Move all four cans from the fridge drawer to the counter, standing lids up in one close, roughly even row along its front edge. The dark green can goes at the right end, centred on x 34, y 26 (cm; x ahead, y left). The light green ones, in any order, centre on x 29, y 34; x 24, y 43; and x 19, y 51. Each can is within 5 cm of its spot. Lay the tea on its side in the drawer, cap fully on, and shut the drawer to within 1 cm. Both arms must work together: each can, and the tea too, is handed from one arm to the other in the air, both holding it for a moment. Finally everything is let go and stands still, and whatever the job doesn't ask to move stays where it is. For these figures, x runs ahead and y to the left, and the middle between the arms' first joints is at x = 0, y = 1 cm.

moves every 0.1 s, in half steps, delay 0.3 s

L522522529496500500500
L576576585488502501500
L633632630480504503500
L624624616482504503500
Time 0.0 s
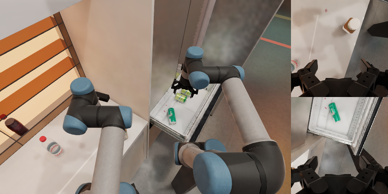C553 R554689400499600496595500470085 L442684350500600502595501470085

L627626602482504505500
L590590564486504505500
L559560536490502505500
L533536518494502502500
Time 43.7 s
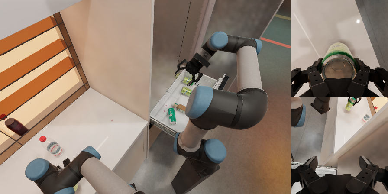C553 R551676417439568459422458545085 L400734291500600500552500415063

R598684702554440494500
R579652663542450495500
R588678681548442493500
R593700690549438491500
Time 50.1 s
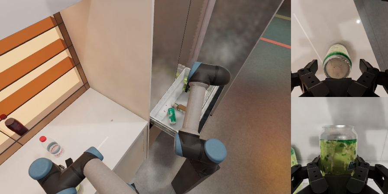C553 R600804509491599493449490415063 L403733292500600500552500414085

R477344425483548515490 L611406567
R480374435487540513490 L590424554
R469378418483542513490 L598420558
R460382406481546513490 L604416561
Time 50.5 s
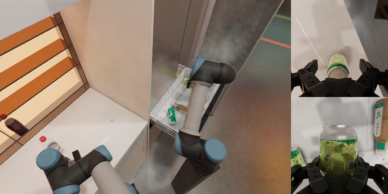C553 R600787505485598490438483423063 L413723299500600500552500415085

R446380387477550514490 L615406569502500498500
R435378372475556514490 L625398574504500494500
R449404397481544511490 L600420556504502494500
R445406391479544511490 L604416557505502490500
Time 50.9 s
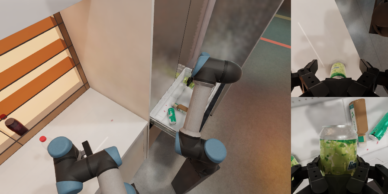C553 R597772496478597486427474437063 L425714306500600500552500415085

R442406386477546512490 L608414559507502487500
R434400374471550512490 L619406566509502483500
R429392362469554512490 L629398574511502481500
R443414392475542510490 L602418557509502483500
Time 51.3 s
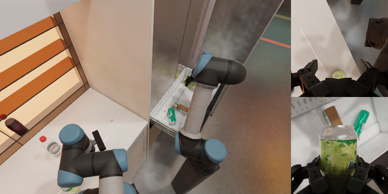C553 R590761482470594482418465455063 L438704314503600501552500414085

R442412388472542508490 L606416559511502483500
R440410386470542508490 L608414561511502481500
R434402374466546508490 L619406566511502479500
R427394363462550508490 L629398574513502477500
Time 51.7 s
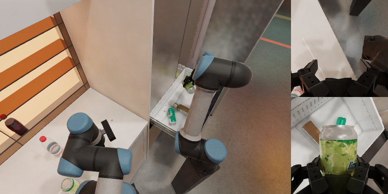C553 R582750468462590478413457477063 L452694322509599505551499414085

R443416392470540508490 L602418557509502483500
R440414388468540506490 L606416559511502483500
R438410384466540506490 L610414561511502481500
R433402372462544506490 L621406568513502479500
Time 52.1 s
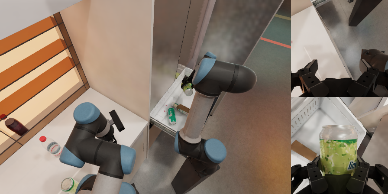C553 R574739454455585474412453499063 L465684330517598509550499414085

R427394363458546507490 L631398574513504477500
R443418392468536504490 L604418557511502481500
R440416388464536504490 L606416559511502481500
R438414384462538505490 L610412563511502481500
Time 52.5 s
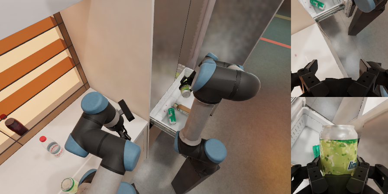C553 R567729440448580470415452520063 L478674337524596513550500413085

R433404372458540505490 L621404568511502479500
R427396361454542505490 L629396574513504479500
R443418392464534502490 L602418557509502483500
R445424397464530502490 L596422554509502485500
